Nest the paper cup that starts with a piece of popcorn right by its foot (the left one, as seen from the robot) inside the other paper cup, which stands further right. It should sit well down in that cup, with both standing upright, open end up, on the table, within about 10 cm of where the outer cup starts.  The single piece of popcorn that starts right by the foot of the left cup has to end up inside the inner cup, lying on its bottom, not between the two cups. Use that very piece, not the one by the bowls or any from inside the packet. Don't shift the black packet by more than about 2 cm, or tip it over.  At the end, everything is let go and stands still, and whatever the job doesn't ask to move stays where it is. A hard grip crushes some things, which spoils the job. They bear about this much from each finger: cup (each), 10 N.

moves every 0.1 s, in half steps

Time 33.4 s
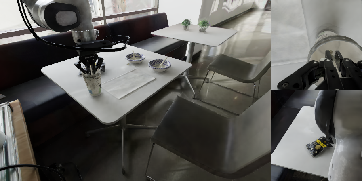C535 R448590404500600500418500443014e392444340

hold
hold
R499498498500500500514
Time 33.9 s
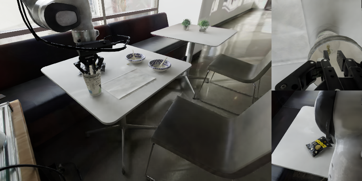C535 R448590404500600500418500443022e392444340

hold
R499468498
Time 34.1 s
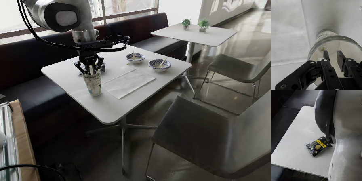C535 R448590404500600500418500443022e392444340

R499438498
R497394497
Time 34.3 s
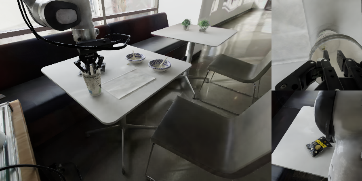C535 R449587404500600500418500443022e391444339

R496358495
R493346492500500500540
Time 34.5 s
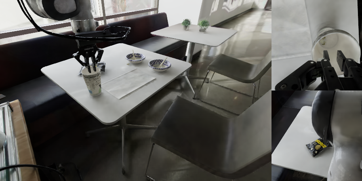C535 R449578405499600500418500442023e387442334

R492350488500500500540
R491396486499502498540
